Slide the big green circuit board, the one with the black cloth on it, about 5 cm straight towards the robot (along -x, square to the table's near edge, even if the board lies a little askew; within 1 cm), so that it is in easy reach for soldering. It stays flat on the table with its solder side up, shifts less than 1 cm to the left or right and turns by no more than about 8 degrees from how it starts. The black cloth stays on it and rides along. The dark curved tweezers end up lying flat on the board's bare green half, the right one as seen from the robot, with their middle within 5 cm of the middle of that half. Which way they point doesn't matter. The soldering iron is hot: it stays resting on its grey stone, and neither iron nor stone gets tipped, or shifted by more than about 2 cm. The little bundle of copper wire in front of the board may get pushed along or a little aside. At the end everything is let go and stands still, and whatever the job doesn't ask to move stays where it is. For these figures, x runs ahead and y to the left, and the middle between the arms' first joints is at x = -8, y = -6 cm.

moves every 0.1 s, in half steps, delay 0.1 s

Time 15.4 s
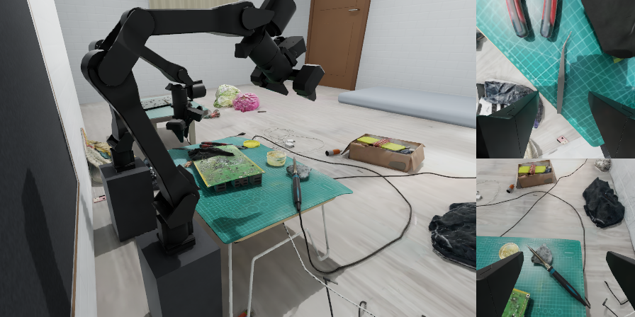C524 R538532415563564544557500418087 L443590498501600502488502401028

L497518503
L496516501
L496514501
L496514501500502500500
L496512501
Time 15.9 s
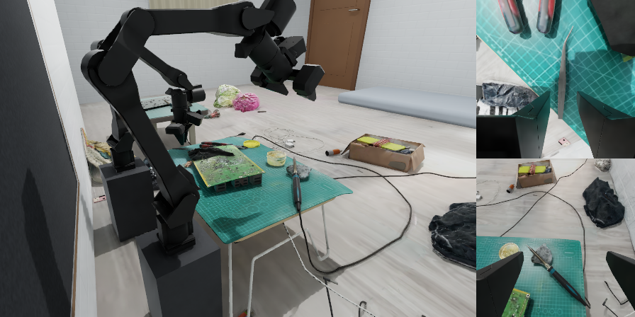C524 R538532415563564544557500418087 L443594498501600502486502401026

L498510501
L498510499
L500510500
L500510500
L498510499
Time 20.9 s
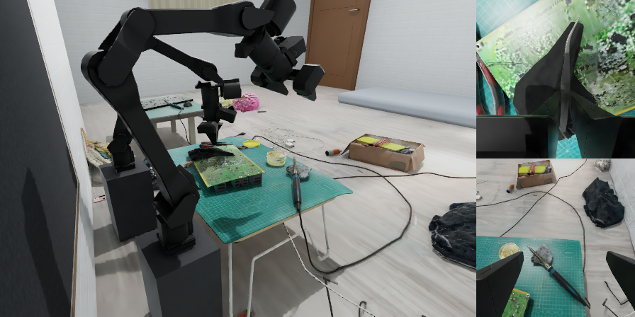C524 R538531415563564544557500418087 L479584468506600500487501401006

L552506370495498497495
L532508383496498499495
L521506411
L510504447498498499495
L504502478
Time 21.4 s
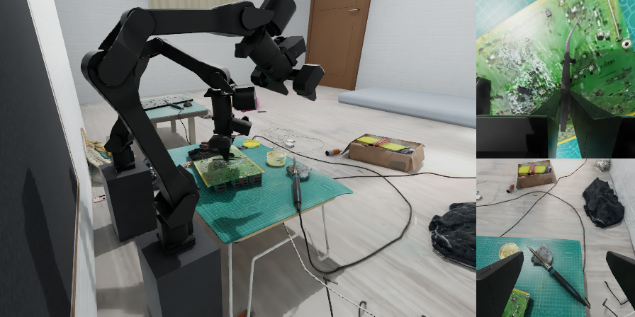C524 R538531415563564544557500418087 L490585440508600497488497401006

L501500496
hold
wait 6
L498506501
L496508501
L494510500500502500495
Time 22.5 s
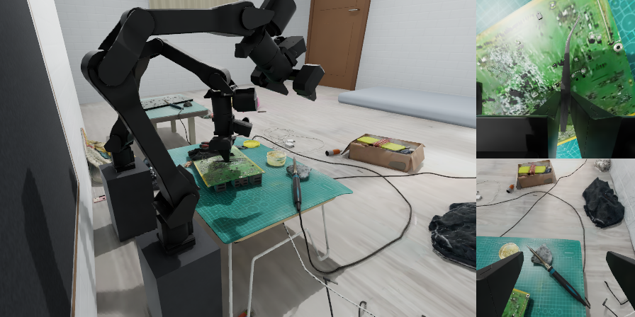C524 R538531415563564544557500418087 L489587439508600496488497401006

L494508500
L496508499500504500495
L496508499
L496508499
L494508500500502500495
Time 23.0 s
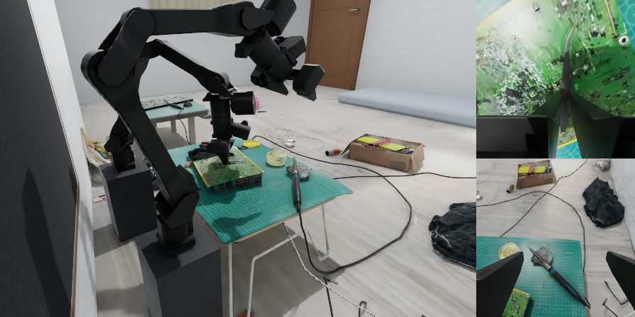C524 R538531415563564544557500418087 L488589439507600496486497401006

L496508499
L498508499
L500508500
L500508500
L500510500
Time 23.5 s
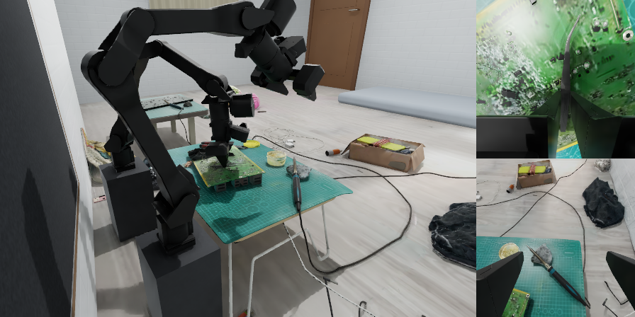C524 R538531415563564544557500418087 L488590439508600496486497401006

L500506500
hold
hold
hold
L499498498500500500540
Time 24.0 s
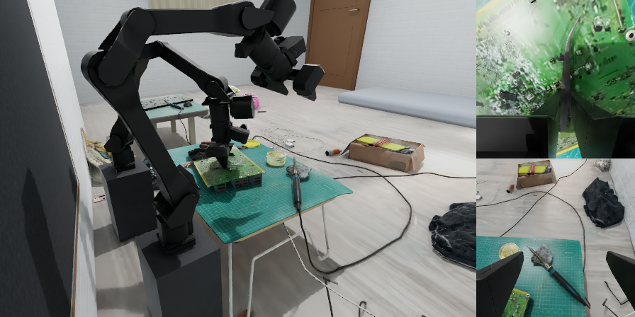C524 R538531415563564544557500418087 L488591439508600496486497401006

L500496500500500500540
L500484500500500500540
L500474500500500500540
L500476500500500500533
L500476500500500500522
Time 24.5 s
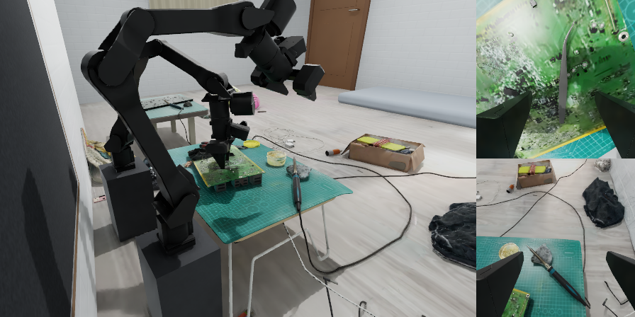C524 R538531415563564544557500418087 L488587439507600496486497401084

L500472500
L500468500
L500476500
L500488500
hold
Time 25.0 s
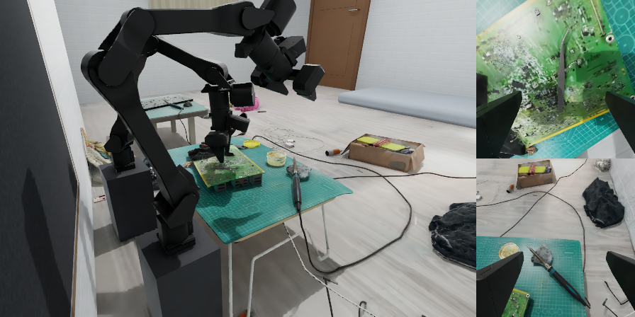C524 R538531415563564544557500418087 L488582439507600496486497401085

hold
hold
L514500513500492500500
L553506550499470498500
L592512595496448495500
L603522627496436495500
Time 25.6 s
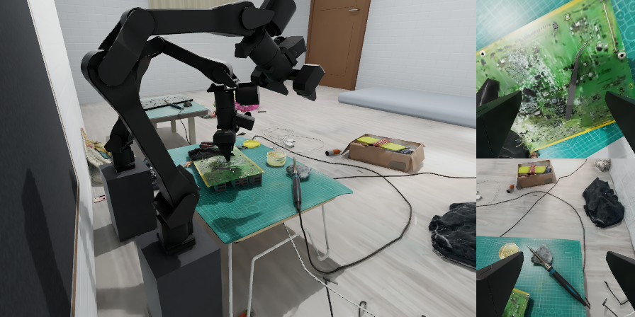C524 R538531415563564544557500418087 L497583448509600497503496400085

L592524630496440495500
L557522594497458497500
L524510541499482496500
L504502507
hold
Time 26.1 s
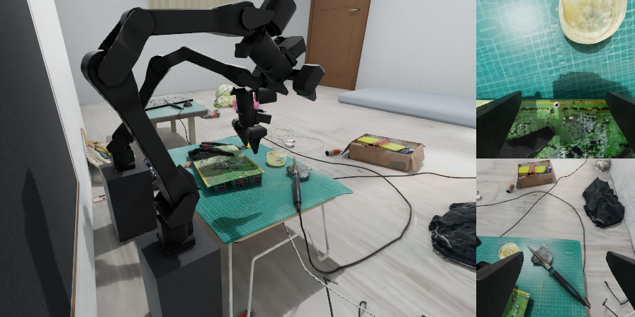C524 R538531415563564544557500418087 L509587467513599499533494406085

hold
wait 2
L500514500501498502500
L502524501
L504528499
L502528499
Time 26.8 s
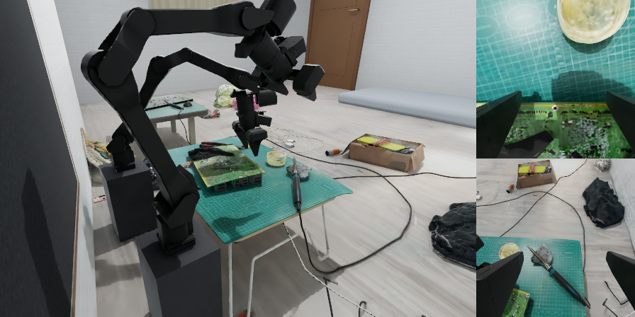C524 R538531415563564544557500418087 L509591467513599498534494406085

L501528502
L500526500
L493518498
L488510495
L483508490
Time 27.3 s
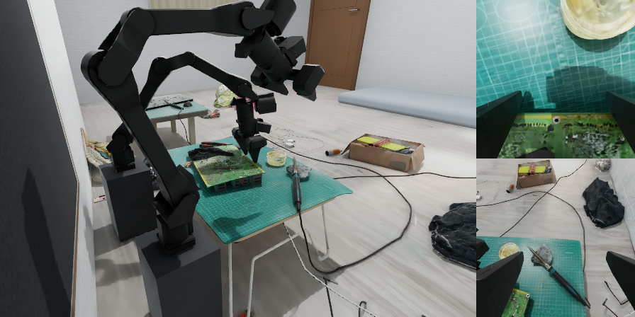C524 R538531415563564544557500418087 L508596467513599498534494406085

L482502486
L481502484
L482504486
L484504486
L484502488
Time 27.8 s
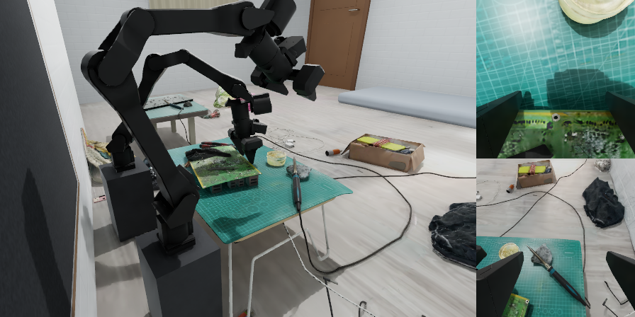C524 R538531415563564544557500418087 L505596464515599499534494406085

L485504490
L485504490
L490504492
L490504492
L490504492
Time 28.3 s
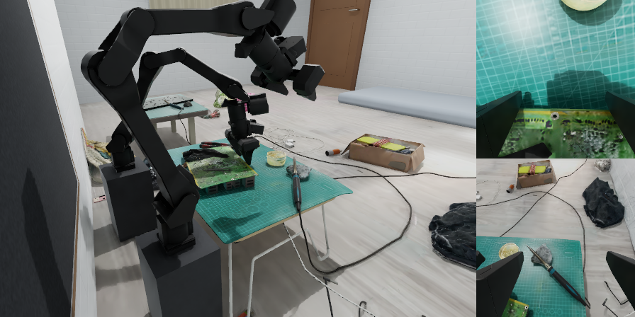C524 R538531415563564544557500418087 L503595462515599499534494406085

L487504491
L488504493
L490504492
L490504492
L490504492
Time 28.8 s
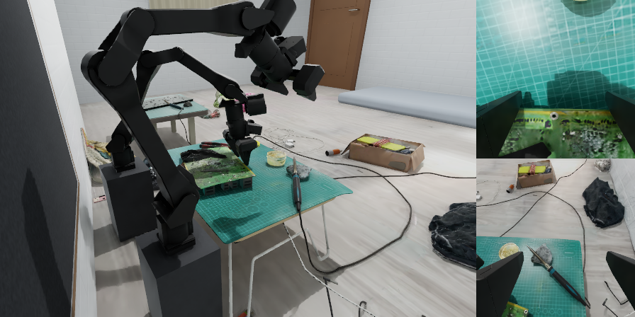C524 R538531415563564544557500418087 L501595460515599499534494406085

L488504493
L490504492
L488504493
L488504493499498502500
L492504494
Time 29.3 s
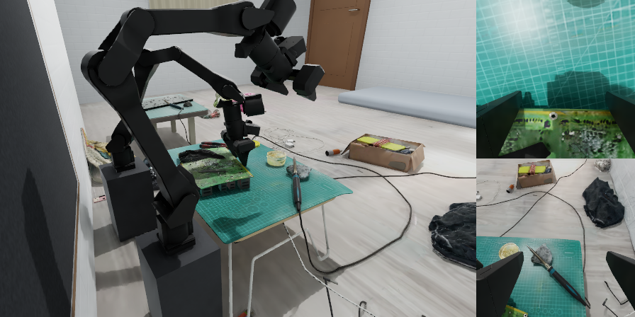C524 R538531415563564544557500418087 L499595459515599499534494406085

L495504497
L498504499
L498504499
L497502497
L498502499
L498502499
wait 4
L501490502
L502478501
L505470503
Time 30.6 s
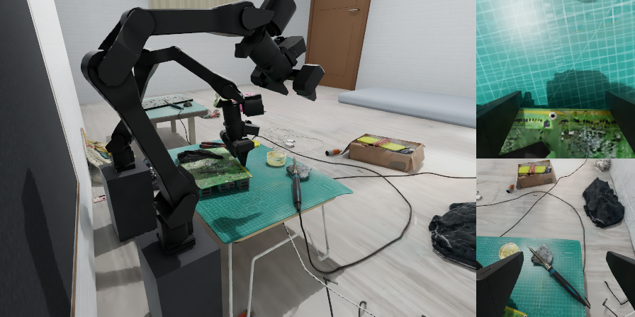C524 R538531415563564544557500418087 L498595459512599498535494406085

L505476503
L505476503500500494500
L505470503502500493500
L503464503502500493500
L503464503502500493500
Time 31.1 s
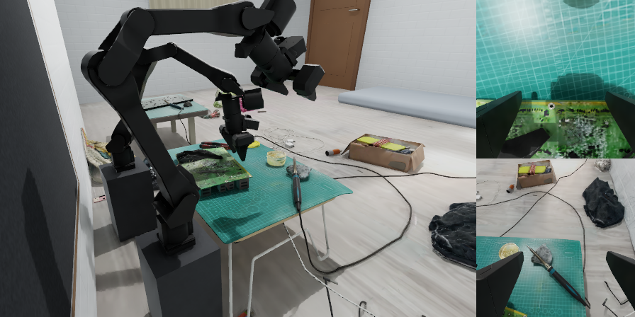C524 R538531415563564544557500418087 L498589458514599498535493406085

L502466501502500493500
L505470503502500493500
L502470501504500493500
L501466502504498491500
L501462502503498489500
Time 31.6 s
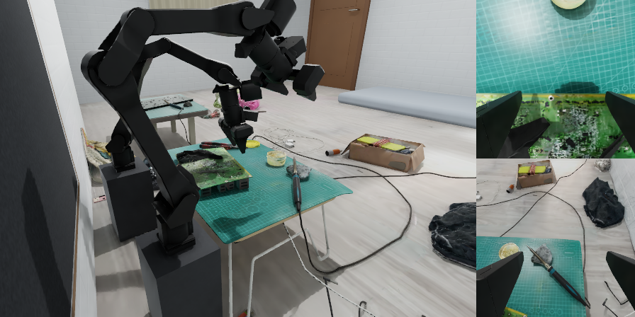C524 R538531415563564544557500418087 L498582458519598500534494406085

L499466502503498489500
L499464502505500488500
L500472500504500491500
L502484499
L502492501
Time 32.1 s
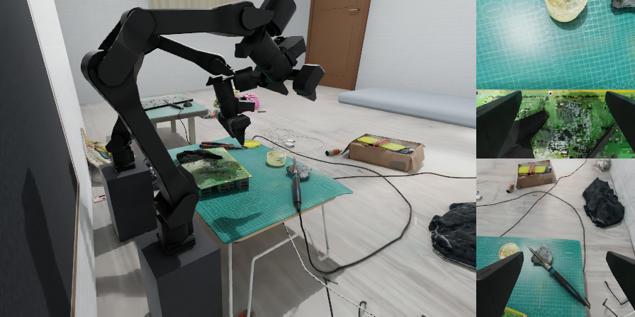C524 R538531415563564544557500418087 L497576458525597502534493406085

L501494504
L503494503
L503492503
L503494503
L503496503
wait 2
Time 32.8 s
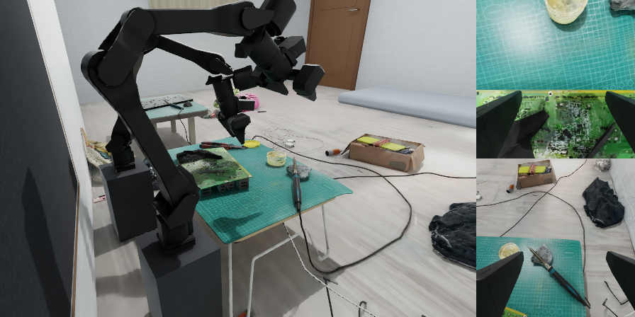C524 R538531415563564544557500418087 L498575458526597502534493406085

hold
hold
hold
hold
hold
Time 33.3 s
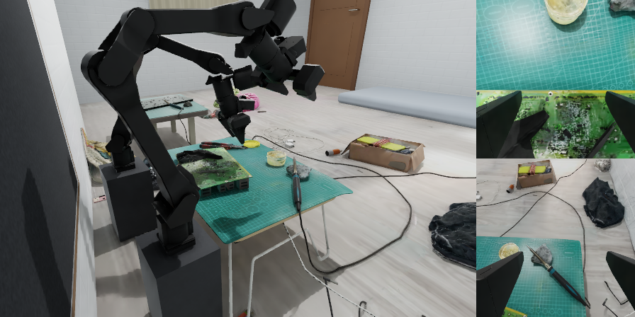C524 R538531415563564544557500418087 L498575458526596502534493406085

hold
hold
hold
hold
hold
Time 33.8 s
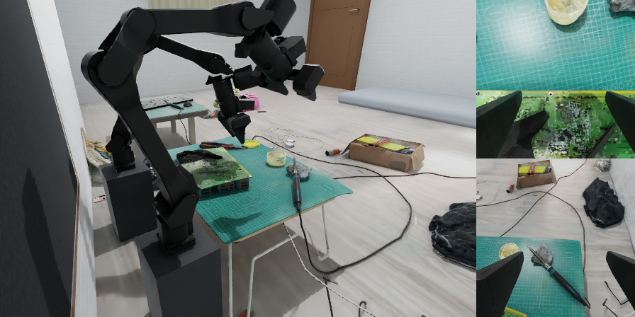C524 R538531415563564544557500418087 L498575458526596502534493406085

done
